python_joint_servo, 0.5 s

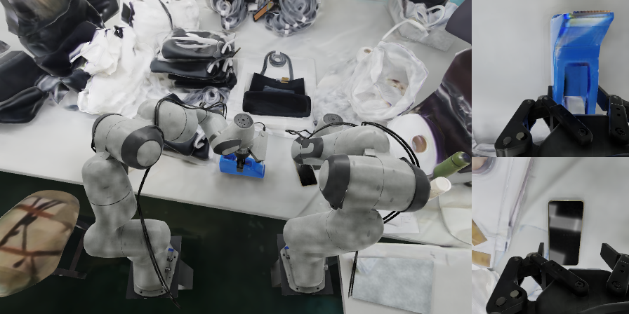R joints -1 -8 -10 -161 -5 154 -17, 366 -369 101, 0 0 -100, -15 99 0, 87. L joints 1 27 -43 -128 33 144 -147, 392 -61 68, 0 0 -100, -98 18 0, 66. Camera -186 -25 1231, 47 -1 -88, -2 -100 0
right.servo_j([-0.022, -0.132, -0.175, -2.812, -0.082, 2.686, -0.288])
right.gripper.move(0.087)
left.servo_j([0.023, 0.468, -0.748, -2.238, 0.579, 2.516, -2.561])
left.gripper.move(0.066)

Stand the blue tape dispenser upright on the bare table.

right.servo_j([-0.022, -0.133, -0.175, -2.813, -0.081, 2.686, -0.288])
left.servo_j([-0.004, 0.499, -0.714, -2.235, 0.614, 2.543, -2.586])
left.gripper.move(0.026)
